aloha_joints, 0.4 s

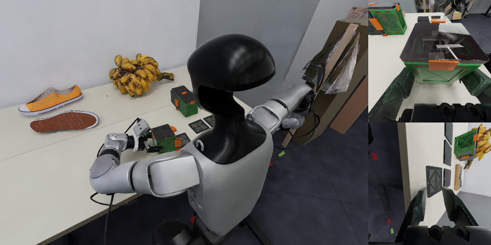R joints -25 -98 104 32 -15 -52 -65, 147 -365 31, 76 31 -57, 61 -5 79, 30. L joints -55 48 -60 31 -47 -14 -69, 284 39 44, -11 -90 -42, -99 12 0, 73. Camera -175 232 572, 62 -43 -66, -57 -83 0
[-0.955, 0.846, -1.045, 0.540, -0.813, -0.241, -1.208, 0.89, -0.438, -1.707, 1.818, 0.552, -0.255, -0.909, -1.133, 0.36]

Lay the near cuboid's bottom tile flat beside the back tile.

[-0.955, 0.846, -1.045, 0.540, -0.813, -0.241, -1.208, 0.73, -0.561, -1.891, 1.745, 0.265, -0.034, -1.050, -0.732, 0.99]
